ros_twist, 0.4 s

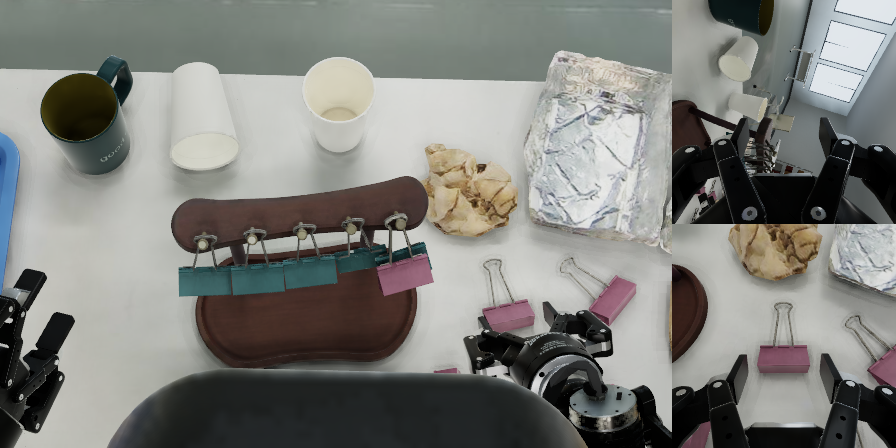R 362 -194 32, 62 15 -77, 24 -97 0, 68. L 320 249 213, 92 -31 -22, 28 16 95, 67. Camera 48 -13 1149, 35 1 -94, 2 -100 0

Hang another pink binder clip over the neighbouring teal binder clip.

right_twist: {linear: {x: 0.001, y: 0.000, z: -0.019}, angular: {x: 0.00, y: 0.00, z: 0.00}}
right_gripper: {position: 0.068}
left_twist: {linear: {x: 0.000, y: 0.000, z: 0.000}, angular: {x: 0.00, y: 0.00, z: 0.00}}
left_gripper: {position: 0.068}
